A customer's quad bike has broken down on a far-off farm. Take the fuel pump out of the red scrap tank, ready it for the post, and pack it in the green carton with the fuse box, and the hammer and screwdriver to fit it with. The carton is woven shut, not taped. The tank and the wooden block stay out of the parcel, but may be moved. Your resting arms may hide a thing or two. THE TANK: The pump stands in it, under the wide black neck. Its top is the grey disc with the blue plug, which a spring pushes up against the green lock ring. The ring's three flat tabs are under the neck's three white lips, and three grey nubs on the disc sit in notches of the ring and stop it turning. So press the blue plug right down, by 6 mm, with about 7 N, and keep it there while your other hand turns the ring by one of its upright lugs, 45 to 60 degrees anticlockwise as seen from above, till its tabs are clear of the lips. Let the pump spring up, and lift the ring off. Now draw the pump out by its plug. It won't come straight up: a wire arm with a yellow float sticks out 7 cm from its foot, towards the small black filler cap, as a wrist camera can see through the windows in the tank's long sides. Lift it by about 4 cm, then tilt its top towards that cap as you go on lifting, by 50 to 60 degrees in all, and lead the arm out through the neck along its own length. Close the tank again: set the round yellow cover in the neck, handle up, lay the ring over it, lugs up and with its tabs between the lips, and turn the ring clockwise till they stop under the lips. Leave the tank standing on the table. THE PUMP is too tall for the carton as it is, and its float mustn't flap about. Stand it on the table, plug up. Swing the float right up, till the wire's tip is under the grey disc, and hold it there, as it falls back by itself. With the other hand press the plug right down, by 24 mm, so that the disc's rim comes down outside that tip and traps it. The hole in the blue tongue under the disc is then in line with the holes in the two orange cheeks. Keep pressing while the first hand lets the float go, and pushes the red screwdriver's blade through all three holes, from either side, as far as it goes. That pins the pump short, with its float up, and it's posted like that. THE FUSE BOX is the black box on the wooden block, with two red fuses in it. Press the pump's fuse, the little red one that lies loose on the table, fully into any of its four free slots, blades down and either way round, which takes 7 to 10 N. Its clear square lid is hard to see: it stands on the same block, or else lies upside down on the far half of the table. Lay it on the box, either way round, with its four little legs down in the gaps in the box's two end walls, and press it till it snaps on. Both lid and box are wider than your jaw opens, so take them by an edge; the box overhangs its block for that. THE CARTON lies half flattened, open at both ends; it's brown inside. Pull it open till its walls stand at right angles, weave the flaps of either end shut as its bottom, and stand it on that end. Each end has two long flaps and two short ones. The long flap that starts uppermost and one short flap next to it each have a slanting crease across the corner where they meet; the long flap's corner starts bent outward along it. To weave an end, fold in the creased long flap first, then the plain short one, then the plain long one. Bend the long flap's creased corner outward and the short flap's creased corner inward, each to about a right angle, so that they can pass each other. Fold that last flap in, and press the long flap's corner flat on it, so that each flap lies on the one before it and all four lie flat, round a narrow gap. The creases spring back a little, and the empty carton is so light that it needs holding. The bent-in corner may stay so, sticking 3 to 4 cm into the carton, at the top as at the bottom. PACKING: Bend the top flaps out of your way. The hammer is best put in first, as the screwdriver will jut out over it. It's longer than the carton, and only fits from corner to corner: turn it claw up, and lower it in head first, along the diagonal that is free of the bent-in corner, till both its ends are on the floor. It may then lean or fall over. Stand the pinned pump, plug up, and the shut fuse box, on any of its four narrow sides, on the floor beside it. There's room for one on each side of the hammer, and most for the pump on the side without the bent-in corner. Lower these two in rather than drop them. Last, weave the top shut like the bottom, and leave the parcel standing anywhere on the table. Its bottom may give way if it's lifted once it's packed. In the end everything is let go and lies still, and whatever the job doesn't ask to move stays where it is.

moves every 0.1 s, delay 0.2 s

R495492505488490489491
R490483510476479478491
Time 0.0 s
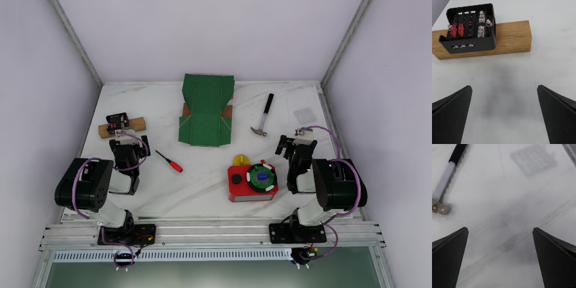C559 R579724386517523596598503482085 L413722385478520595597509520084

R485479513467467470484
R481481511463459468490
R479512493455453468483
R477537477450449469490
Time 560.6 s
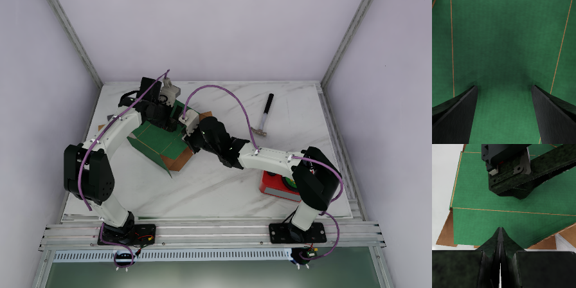C559 R468694371422533553556499583000 L453703394531580552586499449069

R502507498496504498500 L498541477482500507500
R502507498497503498500 L498541477482500507500
R502508498497503498500 L498541477482500506500
R502508497497503498500 L498541477482501506500
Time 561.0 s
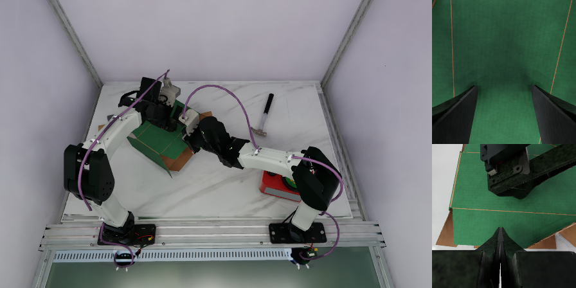C559 R468694371422533553557500582000 L453703394531580552586499449069

R502508497497503498500 L499541477482501506500
R502508497497503498500 L498541477482501507500
R502508497497503498500 L498541477482500507500
R502508497497503498500 L498541477482500506500
R502508498497503498500 L499541477482500506500
R503507499498502499500 L499541477482501506500
R503505500 L498541477482501506500
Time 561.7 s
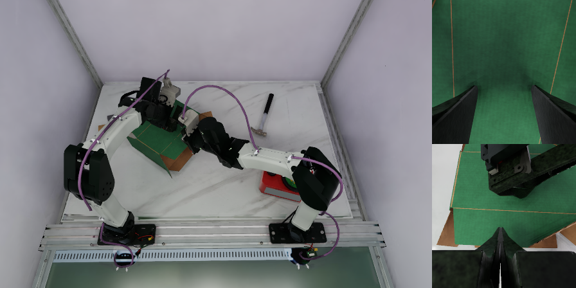C559 R468694370423534554557500582000 L453703394531580552586499449069

R502503500 L498541477482501506500
R502503500 L498541477482500507500
R502503500 L498541477482500507500
R502503500 L498541477482500507500
R502503500 L499541477482501506500
R502503500 L499541477482501506500
R502503500 L499541477482501506500
R502503500 L498541477482500506500
R496512503 L498541477482500507500
R491522506 L498541477482500507500
R491531506 L498541477482501506500
R494535504 L499541477482501506500
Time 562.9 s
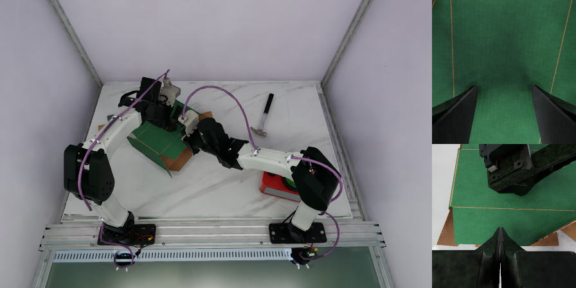C559 R468696370424535555559501581000 L453703394531580552586499449069

R494531504 L499541477482501506500
R491527506 L498541477482500506500
R486526510 L498541477482500507500
R483526512 L498541477482500507500
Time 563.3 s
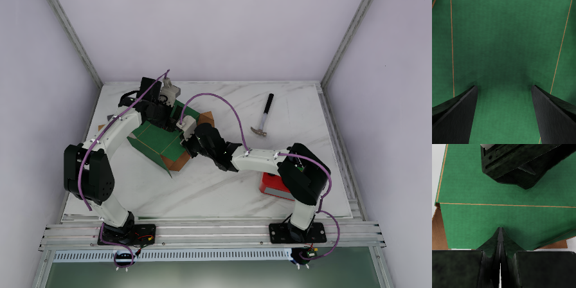C559 R466704372424536554559501581000 L453703394531580552586499449069

R483518512 L498541477482501506500
R480505514 L499541477482501506500
R483491512502500503500 L499541477482501506500
R487484509503500504500 L498541477482500506500
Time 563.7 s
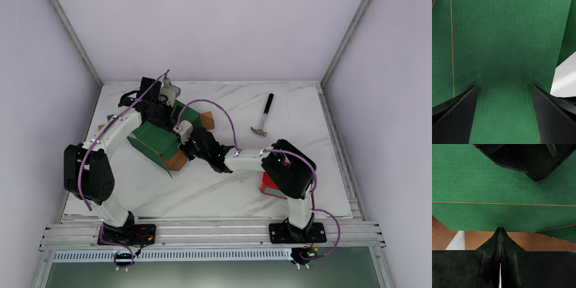C559 R462716374425539554559501581000 L453703394531580552586499449069

R504484497502500504500 L498541477482500507500
R517483487503500504500 L498541477482500507500
R520484485503500504500 L498541477482501506500
R518484474503503504500 L498541477482501506500
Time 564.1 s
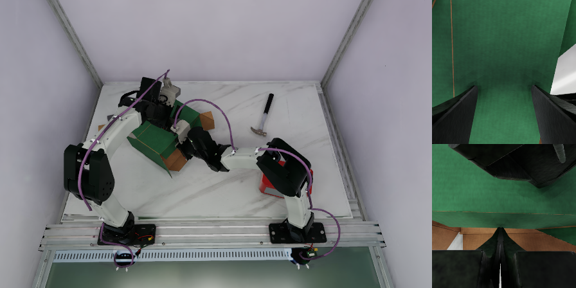C559 R461717375426540554559501581000 L453703394531580552586499449069

R508479468504506506500 L499541477482501506500
R503481471504506506500 L498541477482500507500
R497488467504509505500 L498541477482500507500
R494490471504513505500 L498541477482500507500
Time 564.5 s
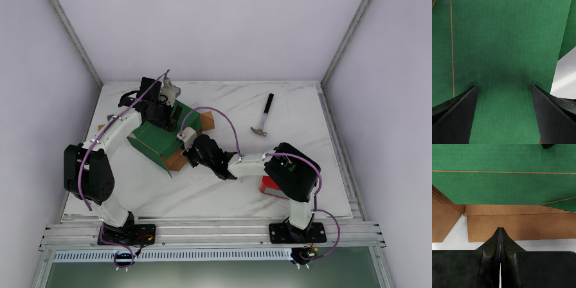C559 R467718367427541555560500580000 L453703394531580552586499449069

R493493471503515504500 L499541477482501506500
R492496466503516504500 L498541477482501506500
R493500468502518504500 L499541477482501506500
R496504472502519503500 L498541477482500506500
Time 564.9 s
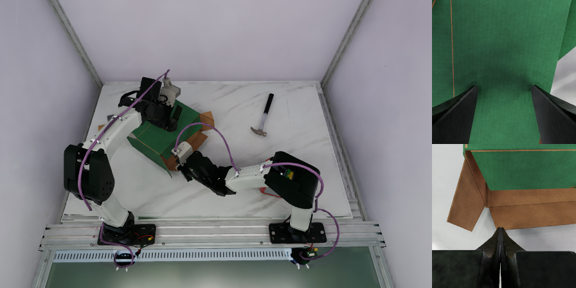C559 R463719354431539561566499575000 L453703394531580552586499449069

R494509473501519502500 L498541477482500507500
R491510474501520501500 L498541477482500507500
R492504485501517502500 L498541477482501507500
R486498500501513502500 L498541477482501506500
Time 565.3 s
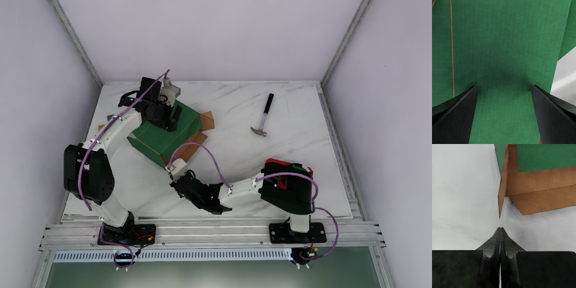C559 R460721342438537569574499567000 L453703394531580552586499449069

R485496513501510501500 L498541477482501506500
R483496520501508500500 L499541477482500506500
R484498519501506499500 L498541477482500507500
R489499516501504498500 L498541477482500507500
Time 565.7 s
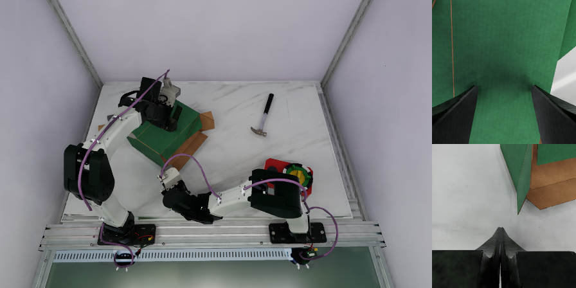C559 R454722338444535575580500560000 L453703394531580552586499449069

R491499514501503498500 L498541477482501506500
R492498513501503499500 L498541477482501506500
R493498512 L499541477482501506500
R493498512 L498541477482500506500
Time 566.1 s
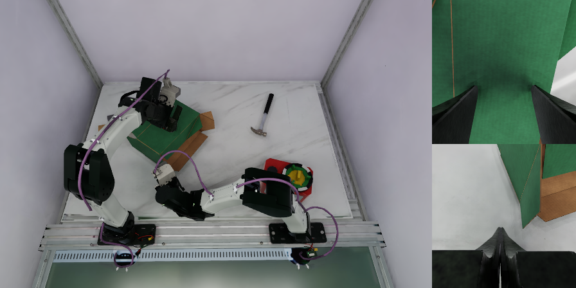C559 R450722341446535576581500558000 L453703394531580552586499449069

R493498512 L498541477482500507500
R493498511 L498541477482500507500
R495498509 L498541477482501506500
R497498507 L499541477482501506500
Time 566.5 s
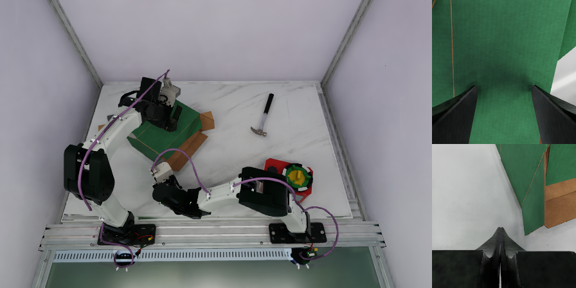C559 R447722343446535577582501557000 L453703394531580552586499449069

R499498505 L499541477482501506500
R499498505 L498541477482500507500
R499498505 L498541477482500507500
R499498505 L498541477482500506500
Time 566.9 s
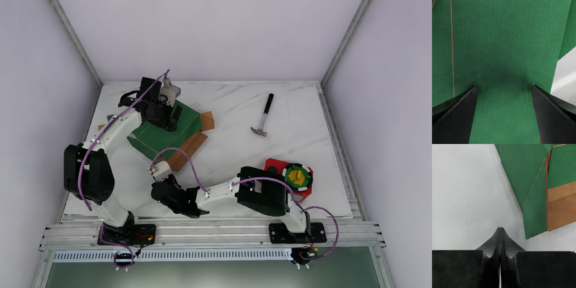C559 R447722344447535577582501557000 L453703394531580552586499449069

R499498505 L498541477482501506500
R499498505 L499541477482501506500
R499498505 L499541477482501506500
R500499504 L498541477482500507500
R501500502 L498541477482500507500
L498541477482500506500
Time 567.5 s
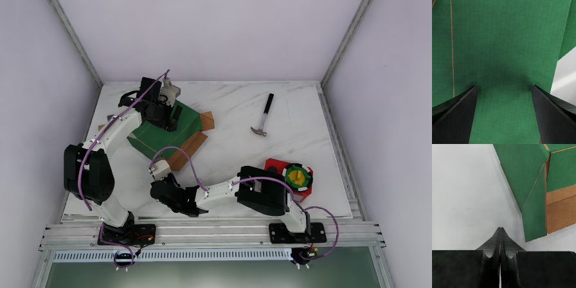C559 R446722345447535578583501556000 L453703394531580552586499449069

L499541477482501506500
L498541477482501506500
R506498508 L498541477482501507500
R513496517 L498541477482500507500
R521496522 L498541477482500507500
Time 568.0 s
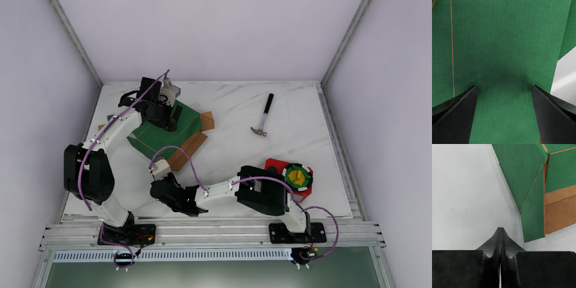C559 R446722345448535578583500556000 L453703394531580552586499449069

R527496522 L498541477482500506500
R527493519 L499541477482501506500
R521485519500497504500 L499541477482501506500
R510479523501497506500 L499541477482501506500
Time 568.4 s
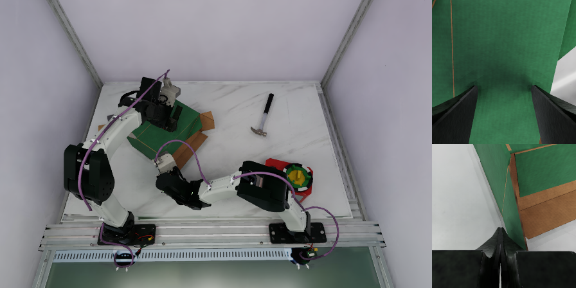C559 R453725353451538579584496554000 L453703394531580552586499449069

R505479527501497506500 L498541477482500507500
R498481527502498505500 L498541477482500507500
R492482525502498505500 L498541477482500507500
R485481520502498505500 L498541477482501506500
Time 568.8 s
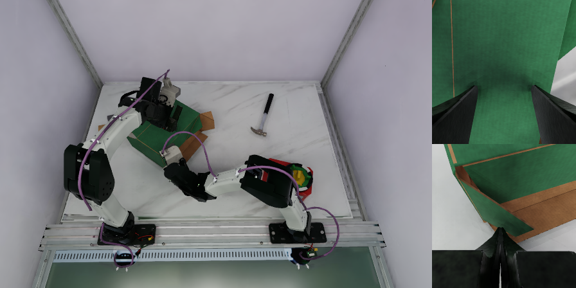C559 R457725360451539578584497554000 L453703394531580552586499449069

R480484516502497505500 L498541477482501506500
R484491509501497503500 L499541477482501506500
R488492504501497503500 L498541477482500507500
R507493490500498503500 L498541477482500507500
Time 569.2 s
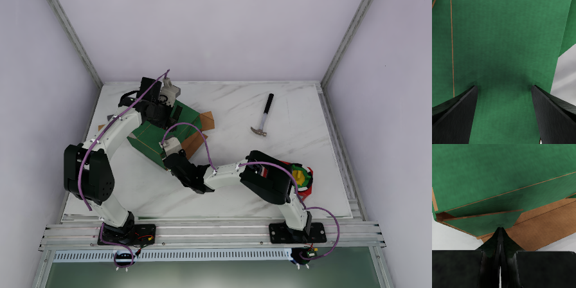C559 R455722367451537579584497554000 L453703394531580552586499449069

R522493479500498504500 L498541477482500506500
R532496477506492496514 L498541477482501506500
R536493479512486490507 L498541477482501506500
R523485490522476483509 L498541477482501507500
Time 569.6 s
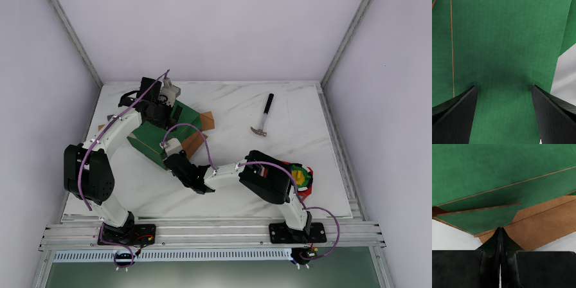C559 R458725365452539578584495554000 L453703394531580552586499449069

R516486497528469476500 L498541477482500507500
R513490502532464470508 L498541477482500507500
R515493505534462466506 L499541477482500506500
R515492507536461465510 L499541477482501506500
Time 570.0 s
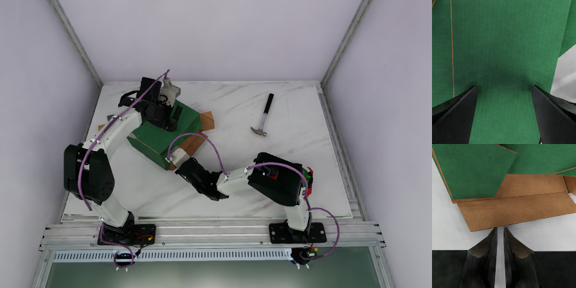C559 R468728362445539574568469566010 L453703394531580552586499449069

R514491505536460465506 L498541477482501506500
R512490503536458465510 L498541477482501506500
R512490502536458465506 L498541477482500506500
R512491502536458465510 L498541477482500507500
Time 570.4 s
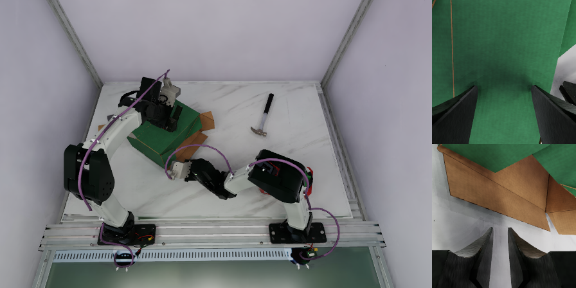C559 R475732366438544565524431569021 L453703394531580552586499449069

R512493501536458464506 L498541477482500507500
R506491498527467475505 L498541477482501507500
R500489493518477486500 L498541477482501506500
R497489490509485495500 L498541477482501506500
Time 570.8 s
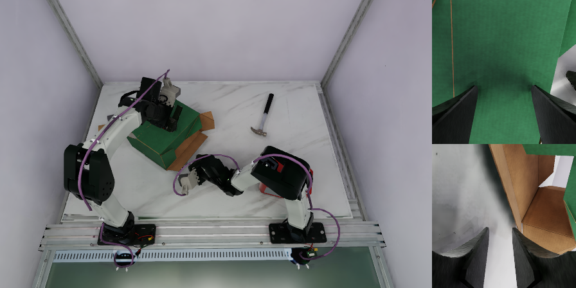C559 R481734370434550555473415545031 L453703394531580552586499449069

R497489489504490499500 L499541477482500506500
R499490490502493501500 L498541477482500506500
R500491490501495502500 L498541477482500507500
R500491491500496503500 L498541477482501507500
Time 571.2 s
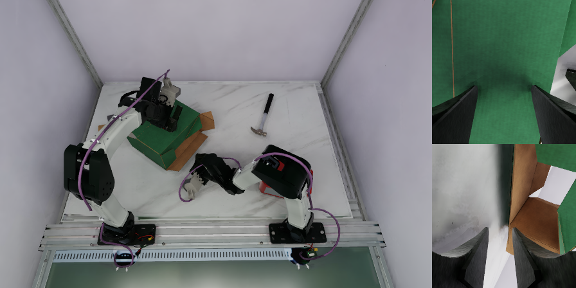C559 R481734370432552552459414532032 L453703394531580552586499449069

R501492491499496503500 L498541477482501506500
R501492490499497503500 L499541477482501506500
R501492490499497503500 L499541477482500506500
R501492491499497503500 L498541477482500506500
R501492491499497503500 L498541477482500507500
R501492491499497503500 L498541477482501506500
R501492491499497503500 L498541477482501506500
R501492491499497503500 L498541477482501506500
R500493492500497503500 L498541477482500507500
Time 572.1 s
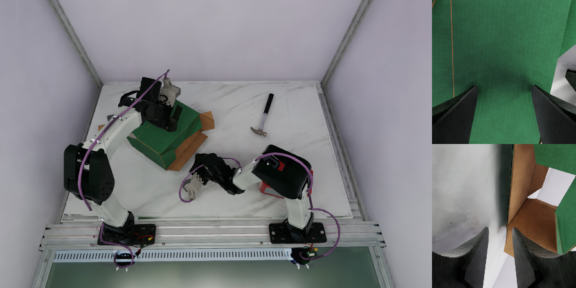C559 R481733370432552552458414530032 L453703394531580552586499449069

R499495494500498502500 L498541477482500507500
R499499497 L498541477482500507500
L498541477482501506500
L498541477482501506500
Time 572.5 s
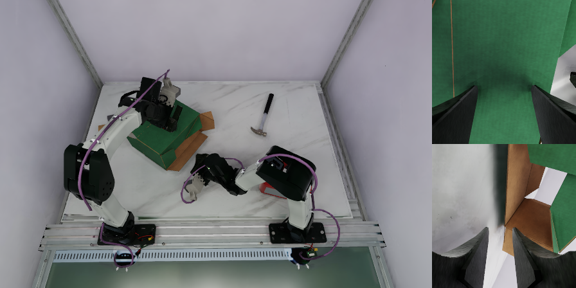C559 R481731369430551550459414530032 L453703394531580552586499449069

R496502501 L498541477482501506500
R492504504 L498541477482500506500
R489506507 L498541477482500507500
R485508510 L498541477482500507500
R481508512 L498541477482500507500
R479507513 L498541477482501506500
R478504514 L498541477482501506500
R478503515 L498541477482501506500
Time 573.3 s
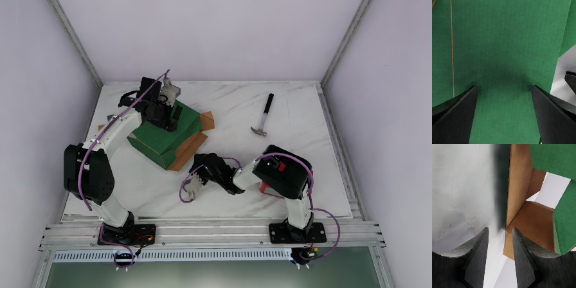C559 R479733370430551550459414530032 L453703394531580552586499449069

R478502514 L498541477482500507500
R480504513500499501500 L498541477482500507500
R483500512503499504500 L498541477482500507500
R485495511505499508500 L498541477482501506500
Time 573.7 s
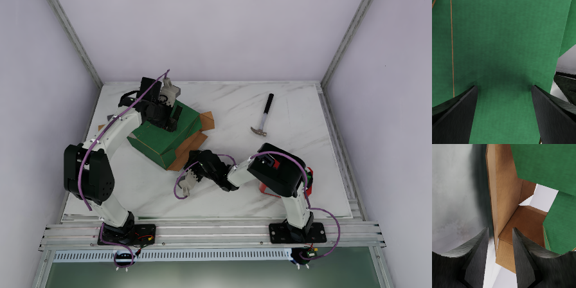C559 R473731373428548550461412529032 L453703394531580552586499449069

R483488513509500513506 L498541477482501506500
R481481515513500518506 L499541477482501506500
R479481517513500518500 L498541477482500506500
R478481517512500516500 L498541477482500507500
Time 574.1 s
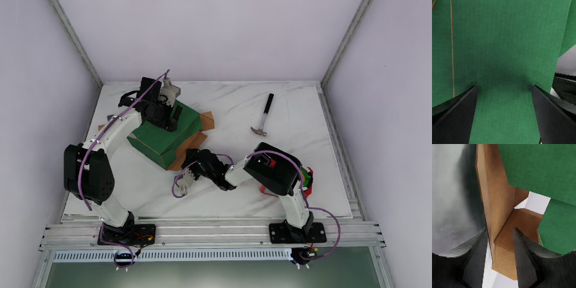C559 R470731375426543551465410526036 L453703394531580552586499449069

R477479518510500514500 L498541477482500507500
R475477520509501512500 L498541477482501507500
R478477518508501511500 L498541477482501506500
R483478514507500510500 L498541477482501506500
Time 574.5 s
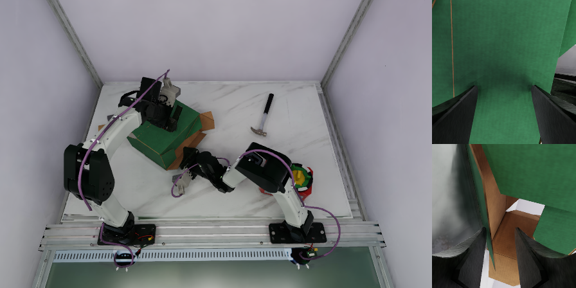C559 R467731377422534553473406520038 L453703394531580552586499449069

R487480511507501509500 L498541477482500506500
R488481511506501508500 L498541477482500506500
R499481503506501508500 L498541477482500507500
R510482495506501508500 L498541477482501507500
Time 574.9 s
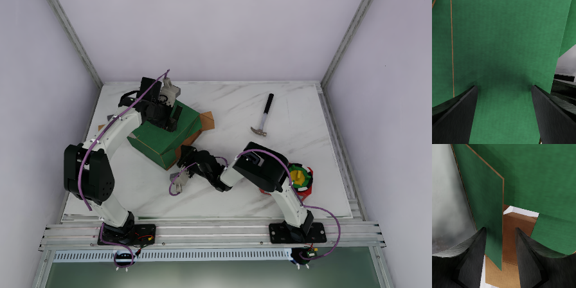C559 R465730378422531554475405519038 L453703394531580552586499449069

R522482487506501508500 L498541477482501506500
R531484480505501506500 L498541477482501506500
R534480480503501507500 L499541477482500506500
R534477482502501508500 L498541477482500507500
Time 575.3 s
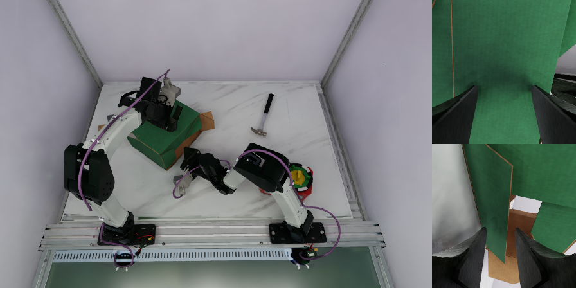C559 R470731375421530554477405518038 L453703394531580552586499449069

R533472503488502514500 L498541477482500507500
R531471523473503520500 L498541477482501506500
R529469542459504524500 L498541477482501506500
R528477544451502525500 L498541477482501506500
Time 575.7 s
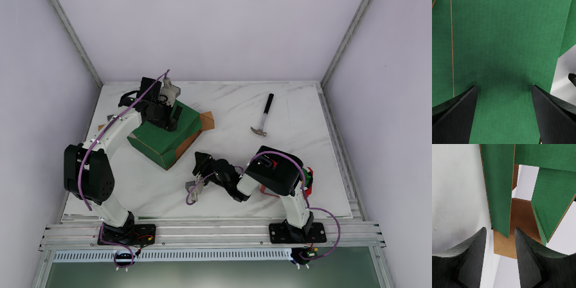C559 R481726371420528553481404522038 L453703394531580552586499449069

R519486538445498524500 L498541477482500506500
R515493532442496524500 L498541477482500507500
R516497528439495523500 L498541477482500507500
R518494526438495524500 L498541477482501507500
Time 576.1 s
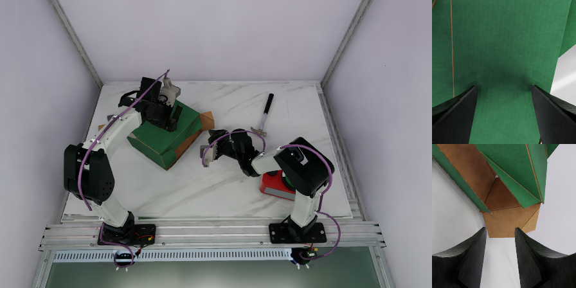C559 R493714389418526550508418556038 L453703394531580552586499449069

R518493527438494525500 L498541477482501506500
R517499527436494524500 L498541477482501506500
R504511521445494518522 L499541477482500506500
R490515514455494513522 L498541477482500507500
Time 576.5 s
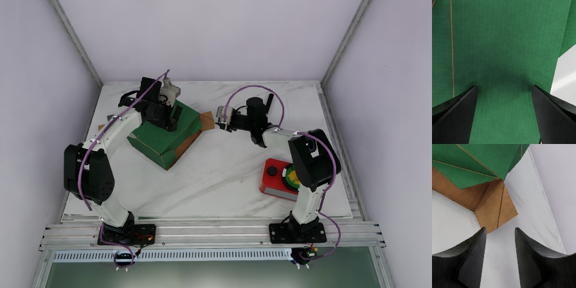C559 R501705404411524539525456586038 L453703394531580552586499449069

R484515501469494508516 L498541477482500507500
R484512494479495505500 L498541477482501506500
R490511493487496503500 L498541477482501506500
R493508496491497502500 L499541477482501506500
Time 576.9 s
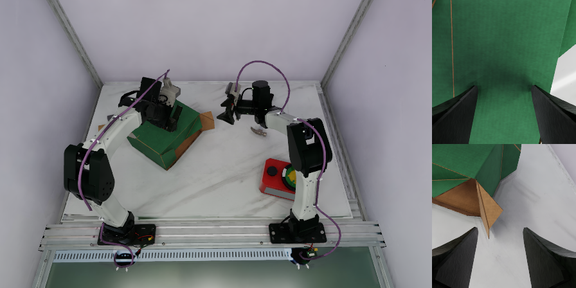C559 R502706412407524529528493596059 L453703394531580552586499449069

R493508498494497501500 L498541477482500507500
R494508499495498500500 L498541477482500507500
R494508500495498500500 L498541477482500506500
R494508500495498500500 L498541477482501506500
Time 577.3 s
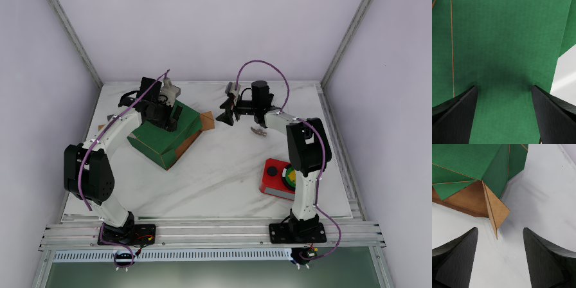C559 R502706410407524526527499596059 L453703394531580552586499449069

R494507501496498500500 L498541477482501506500
R494507501496498500500 L498541477482501506500
R494507501496498501500 L498541477482500507500
R494506501497498501500 L498541477482500507500
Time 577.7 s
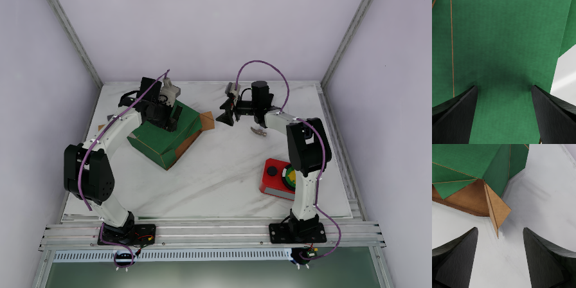C559 R502706410407525526527499596059 L453703394531580552586499449069

R494506502497498501500 L498541477482500507500
R494506502497498500500 L498541477482501506500
R494506502497498500500 L498541477482501506500
R494506502497498500500 L499541477482501506500
R494506502497498500500 L498541477482500506500
R494507502497498501500 L498541477482500507500
R495507501497498501500 L498541477482500507500
R495507500497499500500 L498541477482501507500
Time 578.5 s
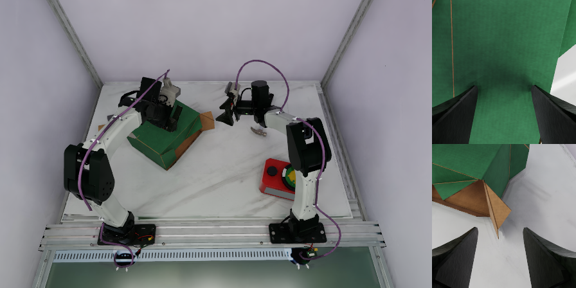C559 R502706410407525526526500596059 L453703394531580552586499449069

R495507500 L498541477482501506500
R496507500 L498541477482501506500
R496507501 L499541477482500506500
R497506501 L498541477482500506500
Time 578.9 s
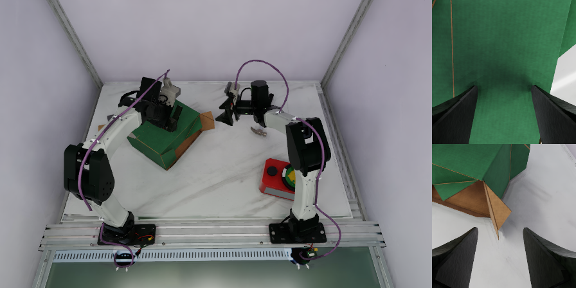C559 R501706410406525525526500597059 L453703394531580552586499449069

R497506501 L498541477482500507500
R492512502498499501500 L498541477482501507500
R488517503498498502500 L498541477482501506500
R484520505499498503500 L498541477482501506500
R482521505499498503500 L498541477482500506500
R486513505 L498541477482500506500
R486506505 L498541477482500507500
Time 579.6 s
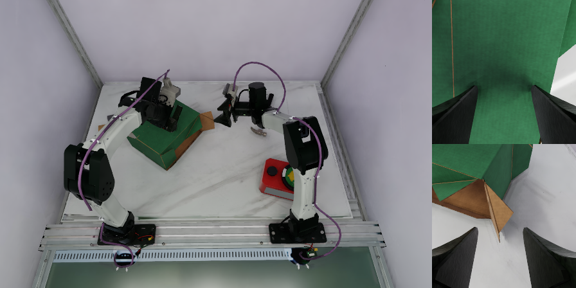C559 R499710410406524524525502597059 L453703394531580552586499449069

R487502506 L498541477482501507500
R486502507 L498541477482501506500
R486505508 L498541477482501506500
R487507508 L499541477482500506500
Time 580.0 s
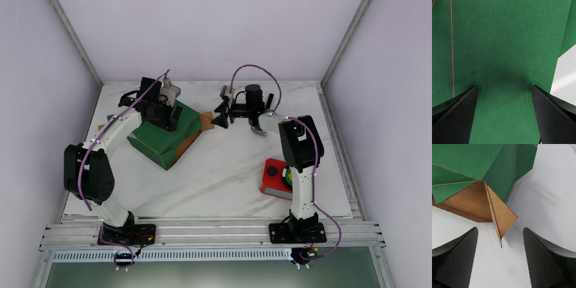C559 R496712410405523522524502597059 L453703394531580552586499449069

R488507509 L498541477482500507500
R489506509 L498541477482500507500
R492505509 L498541477482501506500
R495504508 L498541477482501506500
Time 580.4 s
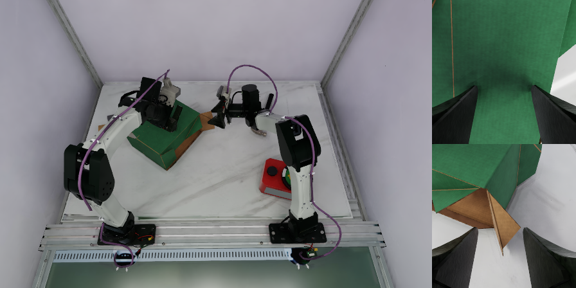C559 R492712410405522521522503598059 L453703394531580552586499449069

R497505508500503500500 L498541477482501506500
R497505509500503500500 L498541477482500506500
R497505508500503500500 L498541477482500507500
R497505508500503499500 L498541477482500507500
